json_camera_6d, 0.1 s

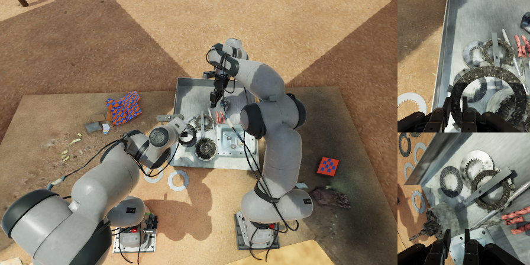R 84 -153 1143, -26 84 48, 50 -31 81, 23. L -115 10 1054, 7 -2 100, 100 -3 -7, 20. Camera 1139, -1 -46 -89
{"right": {"position": [0.084, -0.153, 1.143], "rotation": [-0.828, -0.445, 0.340, 0.498, -0.308, 0.811], "gripper": 0.023}, "left": {"position": [-0.115, 0.010, 1.054], "rotation": [-0.033, -0.999, -0.020, 0.997, -0.032, -0.073], "gripper": 0.020}}

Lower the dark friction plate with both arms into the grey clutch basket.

{"right": {"position": [0.055, -0.126, 1.109], "rotation": [-0.907, -0.345, 0.243, 0.324, -0.202, 0.924], "gripper": 0.024}, "left": {"position": [-0.116, 0.011, 1.054], "rotation": [-0.036, -0.999, -0.020, 0.997, -0.034, -0.069], "gripper": 0.000}}
